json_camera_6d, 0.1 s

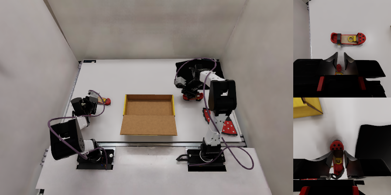R 285 -19 1090, -33 39 86, 17 -87 47, 35. L -352 45 1037, 3 -46 89, 95 30 12, 24. Camera 946, -2 -54 -84
{"right": {"position": [0.285, -0.019, 1.090], "rotation": [-0.926, -0.305, -0.222, 0.174, -0.868, 0.466], "gripper": 0.035}, "left": {"position": [-0.352, 0.045, 1.037], "rotation": [0.317, -0.835, -0.449, 0.948, 0.296, 0.118], "gripper": 0.024}}

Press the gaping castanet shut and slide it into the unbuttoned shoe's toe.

{"right": {"position": [0.281, -0.012, 1.087], "rotation": [-0.954, -0.271, -0.124, 0.177, -0.850, 0.496], "gripper": 0.024}, "left": {"position": [-0.352, 0.045, 1.037], "rotation": [0.316, -0.835, -0.450, 0.948, 0.295, 0.117], "gripper": 0.024}}
